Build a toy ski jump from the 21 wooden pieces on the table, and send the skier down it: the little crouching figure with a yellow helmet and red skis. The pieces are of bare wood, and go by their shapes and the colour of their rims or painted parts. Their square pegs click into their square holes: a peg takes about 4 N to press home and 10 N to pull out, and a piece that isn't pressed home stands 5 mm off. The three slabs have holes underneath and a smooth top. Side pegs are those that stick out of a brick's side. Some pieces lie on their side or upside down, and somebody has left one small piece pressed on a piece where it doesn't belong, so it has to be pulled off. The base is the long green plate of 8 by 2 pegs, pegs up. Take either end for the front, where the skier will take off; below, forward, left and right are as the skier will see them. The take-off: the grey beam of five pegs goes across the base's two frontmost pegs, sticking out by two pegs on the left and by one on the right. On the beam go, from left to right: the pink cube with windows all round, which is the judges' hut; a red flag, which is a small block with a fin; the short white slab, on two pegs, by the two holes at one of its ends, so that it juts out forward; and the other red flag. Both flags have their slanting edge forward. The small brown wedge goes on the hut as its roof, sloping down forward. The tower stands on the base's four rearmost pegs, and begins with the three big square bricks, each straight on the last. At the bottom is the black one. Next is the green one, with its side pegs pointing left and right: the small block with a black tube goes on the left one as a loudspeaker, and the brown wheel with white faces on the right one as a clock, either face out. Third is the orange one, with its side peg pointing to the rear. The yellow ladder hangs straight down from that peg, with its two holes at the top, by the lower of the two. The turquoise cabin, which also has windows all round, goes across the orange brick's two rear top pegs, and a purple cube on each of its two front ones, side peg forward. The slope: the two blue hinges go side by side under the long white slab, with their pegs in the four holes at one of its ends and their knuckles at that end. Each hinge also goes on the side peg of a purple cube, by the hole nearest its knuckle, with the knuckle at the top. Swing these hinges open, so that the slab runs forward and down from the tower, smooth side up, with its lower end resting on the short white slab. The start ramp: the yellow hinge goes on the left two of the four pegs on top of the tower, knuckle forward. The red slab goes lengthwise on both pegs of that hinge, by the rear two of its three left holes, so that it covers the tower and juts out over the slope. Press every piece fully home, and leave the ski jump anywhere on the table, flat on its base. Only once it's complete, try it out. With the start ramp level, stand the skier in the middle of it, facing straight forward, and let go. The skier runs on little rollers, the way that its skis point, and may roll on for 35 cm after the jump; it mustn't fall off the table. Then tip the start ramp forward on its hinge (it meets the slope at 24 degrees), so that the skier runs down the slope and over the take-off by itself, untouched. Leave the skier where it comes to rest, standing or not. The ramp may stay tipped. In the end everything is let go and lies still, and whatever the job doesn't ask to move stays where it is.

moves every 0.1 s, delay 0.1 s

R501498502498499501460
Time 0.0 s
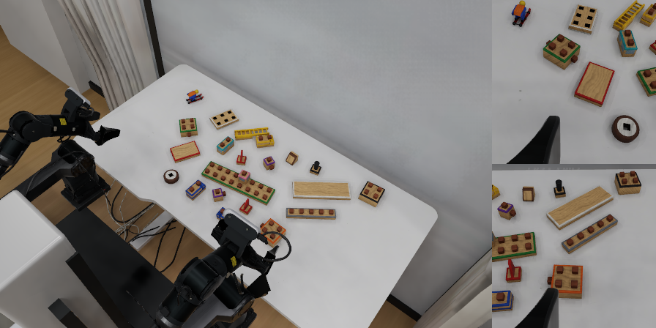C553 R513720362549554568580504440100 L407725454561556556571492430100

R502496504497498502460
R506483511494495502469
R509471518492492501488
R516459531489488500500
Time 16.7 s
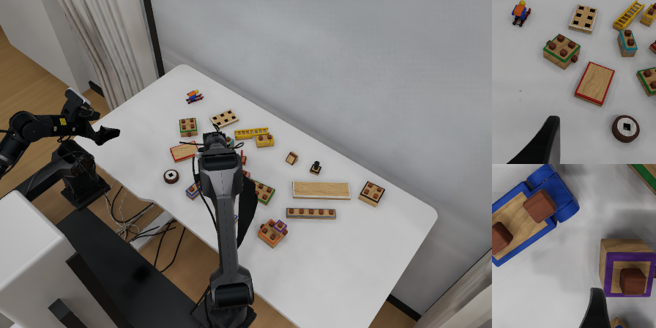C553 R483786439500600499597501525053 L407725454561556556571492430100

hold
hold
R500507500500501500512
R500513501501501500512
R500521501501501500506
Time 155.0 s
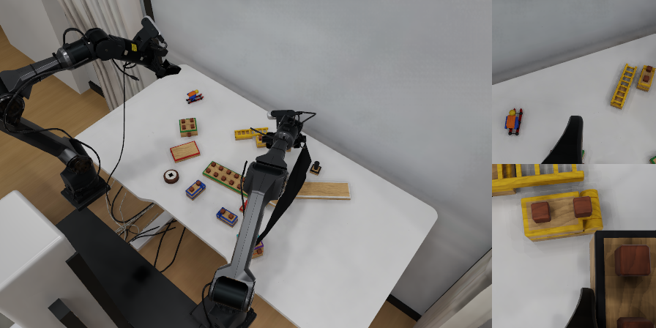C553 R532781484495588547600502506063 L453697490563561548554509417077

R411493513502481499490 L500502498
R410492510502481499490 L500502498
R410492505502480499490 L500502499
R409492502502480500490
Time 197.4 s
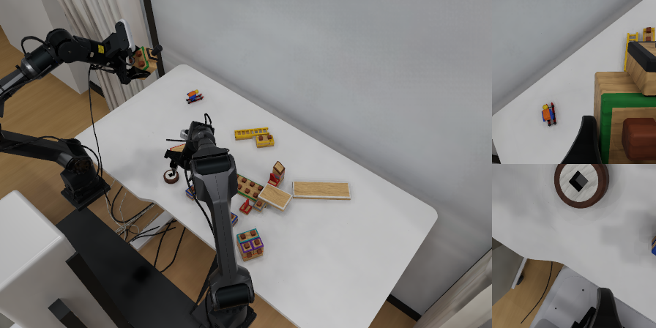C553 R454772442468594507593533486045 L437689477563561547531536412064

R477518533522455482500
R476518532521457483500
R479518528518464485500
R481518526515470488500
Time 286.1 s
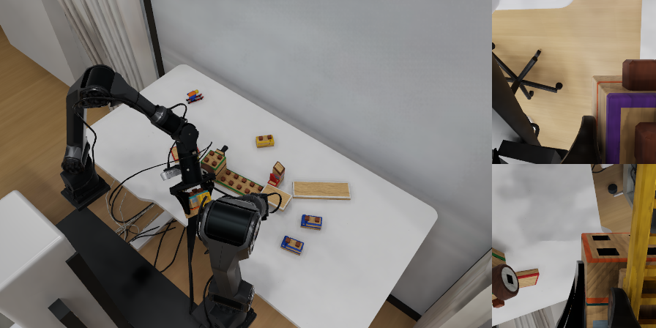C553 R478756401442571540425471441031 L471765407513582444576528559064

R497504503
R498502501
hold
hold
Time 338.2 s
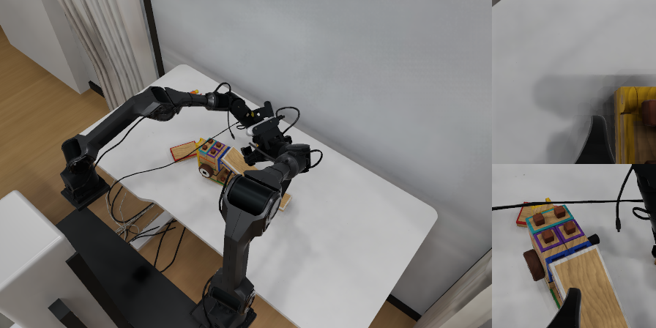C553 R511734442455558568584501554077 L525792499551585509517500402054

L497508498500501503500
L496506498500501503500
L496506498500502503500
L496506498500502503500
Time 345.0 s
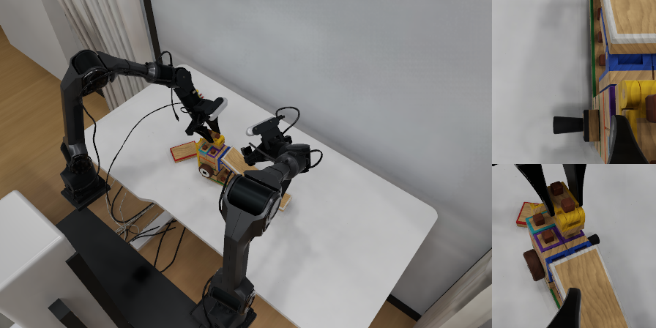C553 R511734442455558568584501554077 L481755467544586474448501415032

L499503499
L499503499
L499502499
L498502499
L498502499
L498502499
L499501499
hold
L495511499500500503490
L492522499500501505490
L488526497499502506490
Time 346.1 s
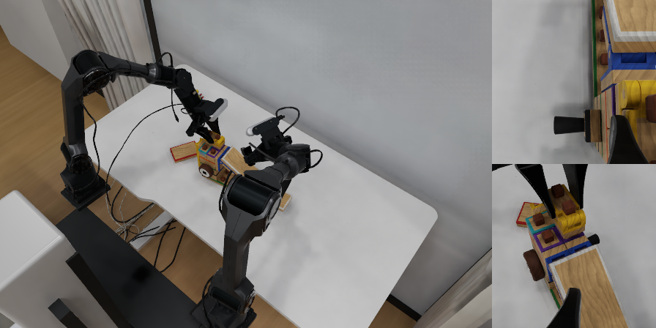C553 R511734442455558568584501554077 L481757467544586475448501414032

L485529496499503508490
L482531494498503509490
L481532494498503510490
L480531495498504510490
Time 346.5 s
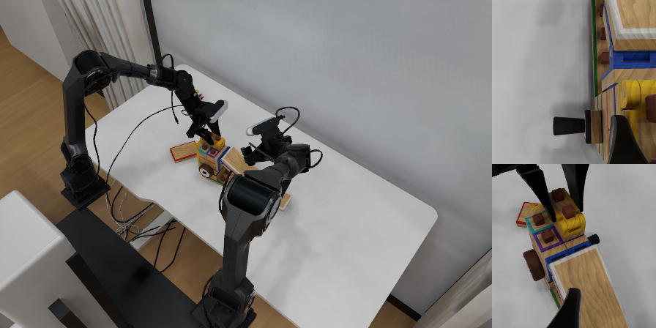C553 R511734442455558568584501554077 L481758467543586475448501414031

L478533494498504511490
L479533494498504511490
L479532495498504510490
L487521497499502506490
L494510499500501503490
L498504500500500501490
L501498500500500499490
hold
hold
L498501499
L498501499
L499501499
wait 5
L499501500500500500540
L499501500500500500540
L500500500500500500540
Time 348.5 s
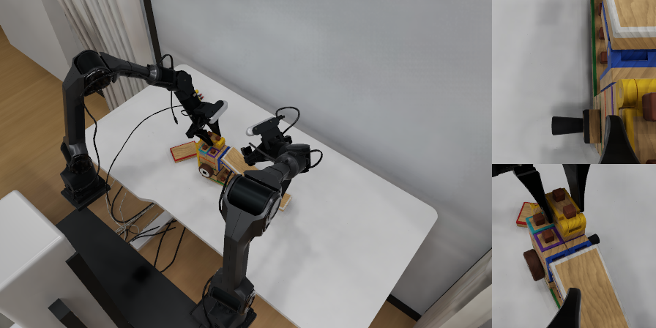C553 R511734442455558568584501554077 L480759467543587474448501415047

L504496502500499499528
L504496502500499499513
L504496503500499499505
L504496503
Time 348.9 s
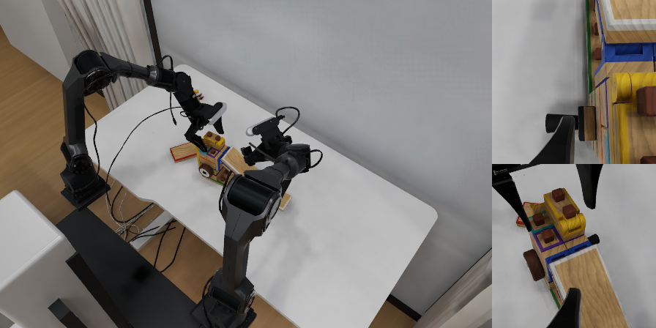C553 R511734442455558568584501554077 L480759466542587474447500415085

L503497502
L502498501
L498493502
L494487504
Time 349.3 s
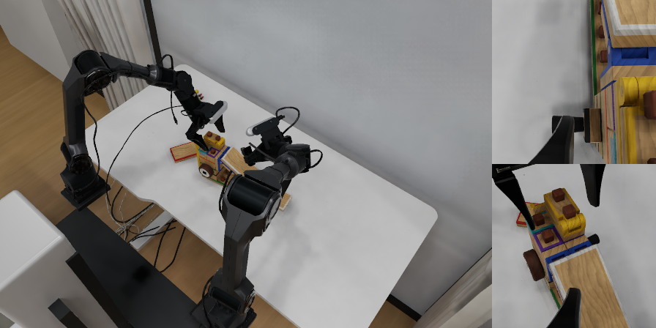C553 R511734442455558568584501554077 L481758467543586475448501415086

L484479510501498502500
L475471516502496503500
L464488529505486509500
L456508540508478514500
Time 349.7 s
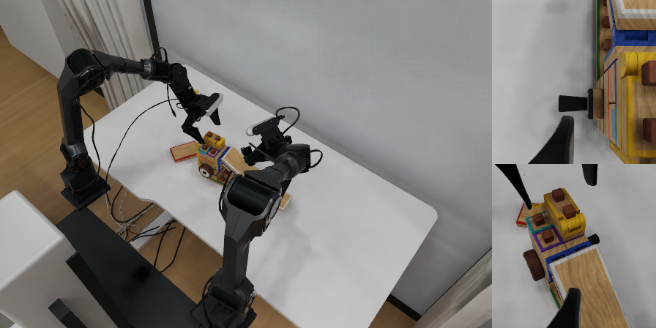C553 R511734442455558568584501554077 L476753472543588478452501412086

L450527545511471516500
L447536547513468515500
L448536547516467510500
L450533546517468507500
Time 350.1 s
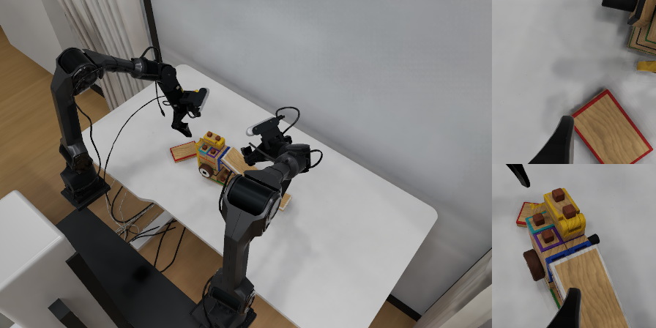C553 R511734442455558568584501554077 L460761486530595499481505402086

L455529538517471501500
L459526532516473496500
L468525514511477488500
L478523499506481482500
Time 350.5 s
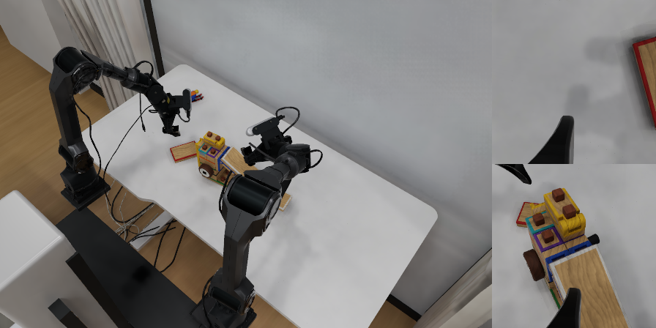C553 R511734442455558568584501554077 L445772497522594525514522404086

L490521483499487480500
L498513479496493484500
L503515468489494483500
L506521465487496484500
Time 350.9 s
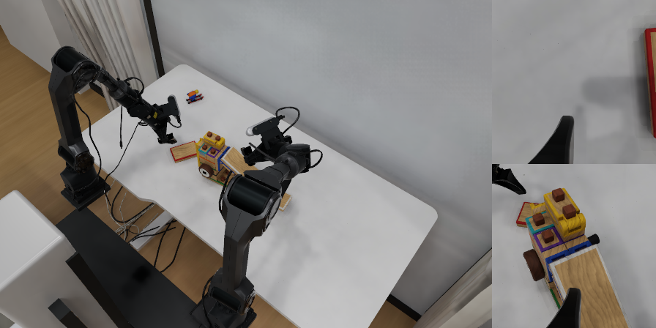C553 R511734442455558568584501554077 L440778494535589530533519408086

L508526464485496486500
L509522477491499491500
L507516489495499495500
L504509495
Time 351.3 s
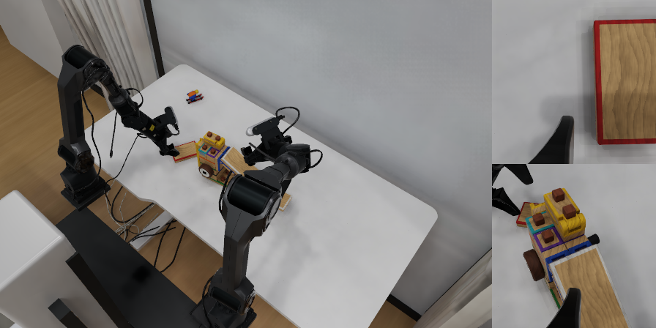C553 R511734442455558568584501554077 L443786485545587521539502408086

L502505497
L501501497
L501500498
L501500498
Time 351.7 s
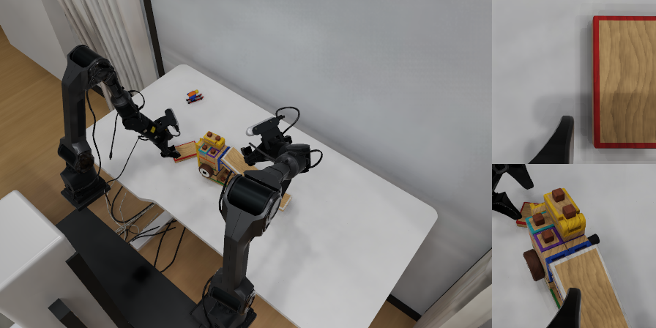C553 R511734442455558568584501554077 L443788485545587520540500408086

L501500498
L501500498
L500500498
L499501497
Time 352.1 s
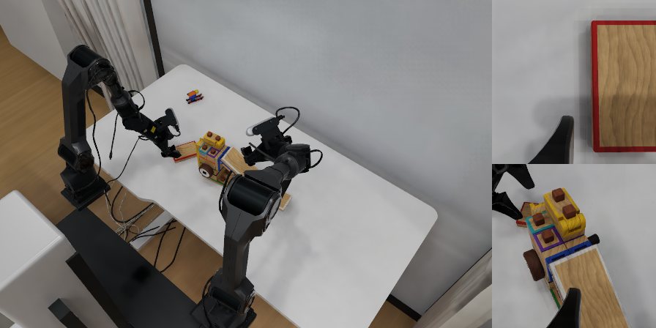C553 R511734442455558568584501554077 L444787485546586520540500408086

L499501498
L499501498
hold
hold
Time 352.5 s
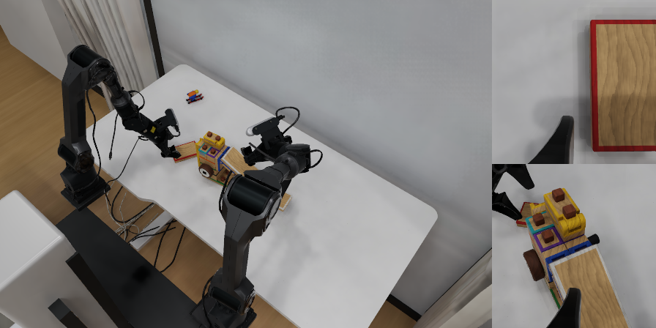C553 R511734442455558568584501554077 L443787485546586520539500408086

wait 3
L503505500
L506510501
L509515503
L512516507
L514513509
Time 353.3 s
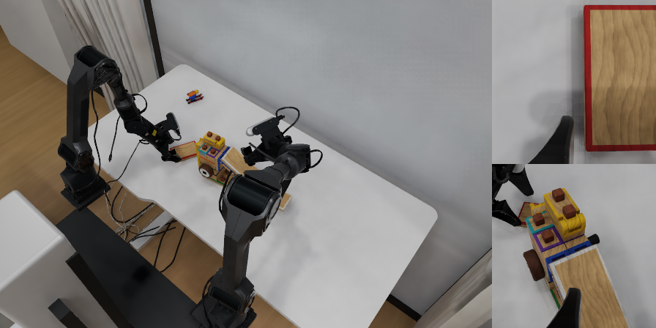C553 R511734442455558568584501554077 L444792483545587518539499408086

L514511509
L511506508
L509503507
L507500506
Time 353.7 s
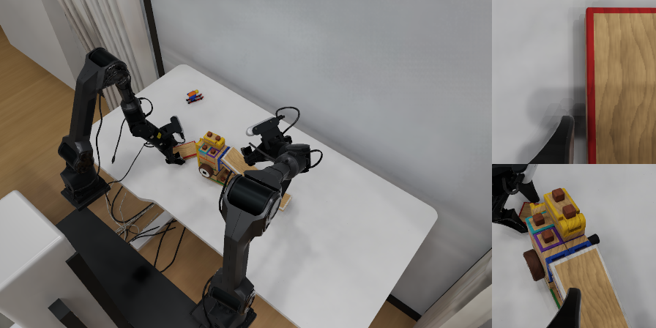C553 R511734442455558568584501554077 L446796484545587518539499408086

L506499506
L505498506
L505498505
L505498505
L505497505
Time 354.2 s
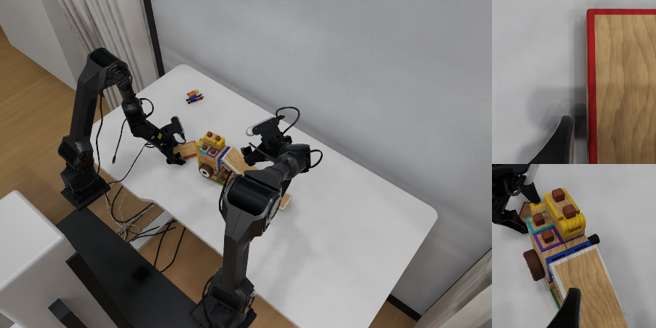C553 R511734442455558568584501554077 L447797485545587519539499408086

L504498504
L503498503
L502499501
hold
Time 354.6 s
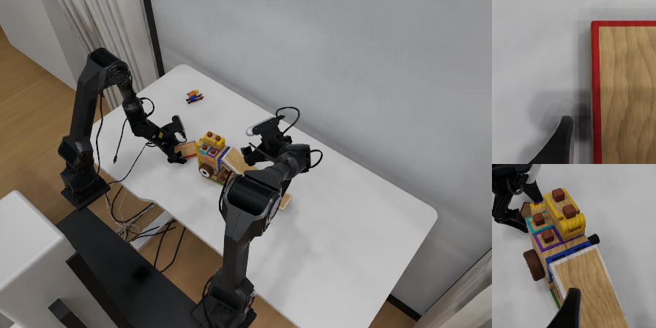C553 R511734442455558568584501554077 L448796486546587519539500408086

hold
L500500500500500500460
L499500500500500500460
L500500500500500500460
